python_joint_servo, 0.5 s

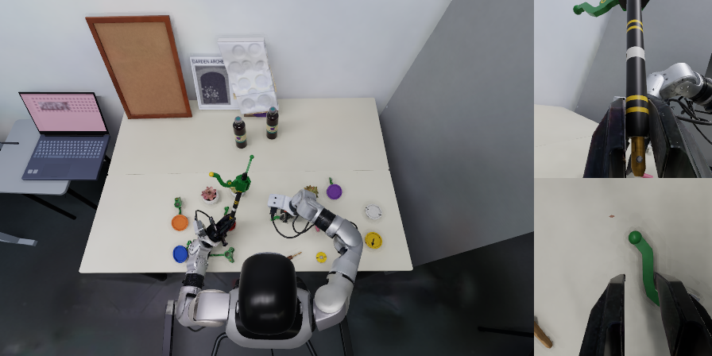R joints -80 -39 65 10 32 58 54, 315 -37 62, -2 38 -92, 98 -16 -8, 22. L joints -3 32 -4 2 -69 -10 -65, 267 132 169, 49 -67 56, -87 -38 31, 15. Camera -9 14 1030, 44 1 -90, 3 -100 1
right.servo_j([-1.393, -0.675, 1.138, 0.173, 0.566, 1.004, 0.941])
right.gripper.move(0.022)
left.servo_j([-0.056, 0.555, -0.077, 0.044, -1.200, -0.177, -1.135])
left.gripper.move(0.015)

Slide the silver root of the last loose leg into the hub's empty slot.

right.servo_j([-1.421, -0.693, 1.209, 0.172, 0.501, 0.971, 0.955])
right.gripper.move(0.023)
left.gripper.move(0.000)
